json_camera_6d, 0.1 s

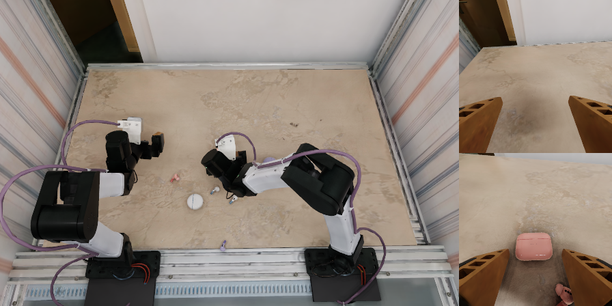R -17 13 1053, -14 -37 92, 98 -16 8, 76. L -278 -59 1019, 8 -57 82, 100 7 -4, 93. Camera 950, 1 -50 -87
{"right": {"position": [-0.017, 0.013, 1.053], "rotation": [-0.113, -0.914, -0.390, 0.984, -0.157, 0.082], "gripper": 0.076}, "left": {"position": [-0.278, -0.059, 1.019], "rotation": [0.032, -0.819, -0.572, 0.997, 0.069, -0.043], "gripper": 0.093}}

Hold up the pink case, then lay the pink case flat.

{"right": {"position": [-0.021, 0.014, 1.059], "rotation": [-0.144, -0.915, -0.378, 0.976, -0.195, 0.101], "gripper": 0.075}, "left": {"position": [-0.278, -0.059, 1.019], "rotation": [0.032, -0.819, -0.573, 0.997, 0.069, -0.043], "gripper": 0.093}}
